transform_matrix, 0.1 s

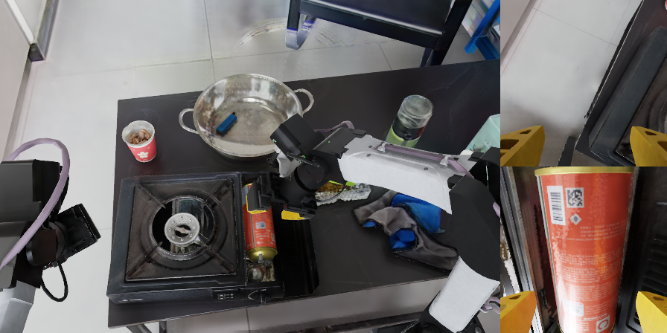R 285 -45 88, 5 47 -88, -9 -88 -47, 68. L 227 316 229, 48 20 -86, 40 -92 1, 59. Camera -88 66 826, 55 -10 -83, -18 -98 0
right matrix: 0.994 -0.092 0.053 0.285 -0.106 -0.876 0.471 -0.045 0.004 -0.474 -0.881 0.088; gripper: 0.068
left matrix: 0.783 0.401 0.476 0.227 0.348 -0.916 0.200 0.316 0.516 0.009 -0.856 0.229; gripper: 0.059

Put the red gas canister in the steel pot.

right matrix: 0.994 -0.103 0.038 0.282 -0.109 -0.874 0.474 -0.043 -0.016 -0.475 -0.880 0.083; gripper: 0.069
left matrix: 0.782 0.401 0.477 0.227 0.348 -0.916 0.199 0.316 0.517 0.010 -0.856 0.229; gripper: 0.060
